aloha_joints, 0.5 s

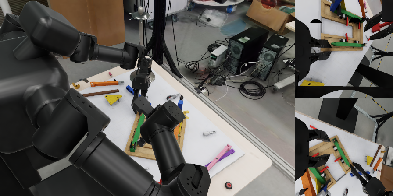R joints -41 -54 68 -127 -6 48 56, 322 -73 82, -7 39 -92, 97 22 2, 59. L joints -56 24 -69 -38 -4 -38 -84, 411 130 22, -36 -35 -87, -69 72 -1, 16. Camera -52 -630 977, 40 59 -70, 83 -56 0
[-0.983, 0.420, -1.203, -0.667, -0.079, -0.662, -1.462, 0.15, -0.715, -0.940, 1.194, -2.212, -0.099, 0.832, 0.981, 0.55]

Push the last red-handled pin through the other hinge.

[-0.983, 0.420, -1.203, -0.667, -0.079, -0.662, -1.462, 0.00, -0.561, -0.973, 1.056, -2.475, -0.232, 1.374, 0.786, 0.56]
